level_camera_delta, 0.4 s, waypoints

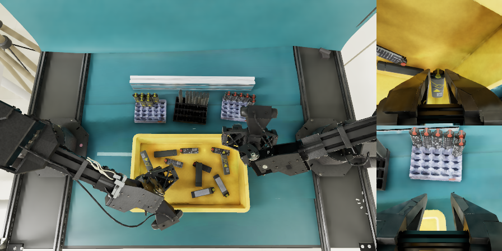R 188 690 206, 6 73 68, 100 -2 -7, 31. L -108 758 62, -16 92 35, -90 1 -44, 19. Camera 806, 1 96 29, 100 -1 0

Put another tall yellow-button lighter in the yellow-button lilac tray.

R500499500500500500501 L504450512504553518485
